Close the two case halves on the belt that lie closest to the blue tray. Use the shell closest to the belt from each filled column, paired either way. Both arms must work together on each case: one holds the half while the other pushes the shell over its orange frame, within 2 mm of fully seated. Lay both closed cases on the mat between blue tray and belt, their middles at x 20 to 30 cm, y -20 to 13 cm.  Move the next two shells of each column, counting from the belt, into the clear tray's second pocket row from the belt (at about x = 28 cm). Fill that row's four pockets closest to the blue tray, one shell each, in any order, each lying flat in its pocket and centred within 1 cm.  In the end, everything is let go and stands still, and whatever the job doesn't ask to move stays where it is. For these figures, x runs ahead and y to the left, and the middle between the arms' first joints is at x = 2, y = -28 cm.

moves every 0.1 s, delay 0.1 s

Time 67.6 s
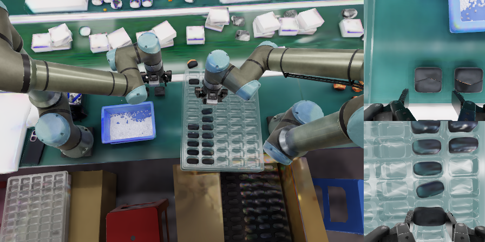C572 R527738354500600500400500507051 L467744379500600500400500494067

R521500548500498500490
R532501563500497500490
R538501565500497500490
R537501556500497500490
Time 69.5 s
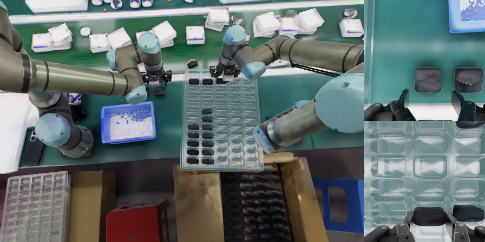C572 R544743383500600500400500503051 L467744379500600500400500494067

R500508500
R500506500
R500504500
R500502499500500500514
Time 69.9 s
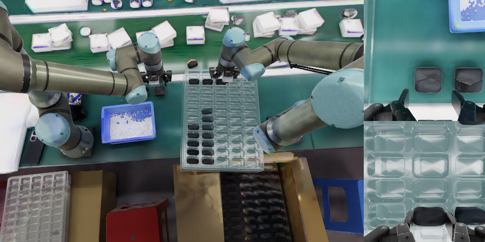C572 R544746383500600500400500503051 L467744379500600500400500494067

R500501499500500500509
R500499500500500500509
R500497500
R500492500
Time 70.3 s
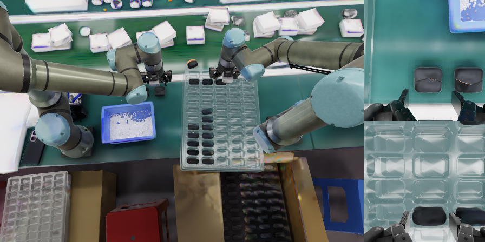C572 R544746383500600500400500503059 L467744379500600500400500494067

R499487501
R499483501
R499489501
R500495500
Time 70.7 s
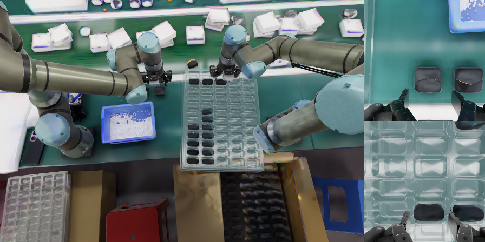C572 R544741383500600500400500503059 L467744379500600500400500494067

hold
hold
R494500493500499500500
R479502472500495500500
R464503444500490500500
